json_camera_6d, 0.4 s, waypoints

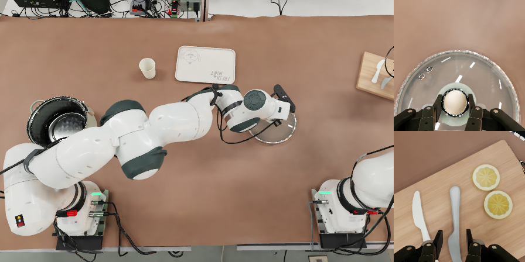R 980 -289 1133, 19 19 96, 65 71 -27, 39. L 346 -74 1064, 47 8 88, 46 83 -32, 43. Camera 1033, 1 -36 -93
{"right": {"position": [0.980, -0.289, 1.133], "rotation": [0.739, -0.673, -0.010, 0.647, 0.714, -0.268], "gripper": 0.039}, "left": {"position": [0.346, -0.074, 1.064], "rotation": [0.756, -0.549, -0.356, 0.455, 0.833, -0.316], "gripper": 0.043}}

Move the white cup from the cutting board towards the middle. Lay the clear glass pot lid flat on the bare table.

{"right": {"position": [0.982, -0.289, 1.134], "rotation": [0.734, -0.679, -0.007, 0.653, 0.708, -0.267], "gripper": 0.038}, "left": {"position": [0.346, -0.074, 1.064], "rotation": [0.756, -0.549, -0.356, 0.455, 0.833, -0.316], "gripper": 0.003}}
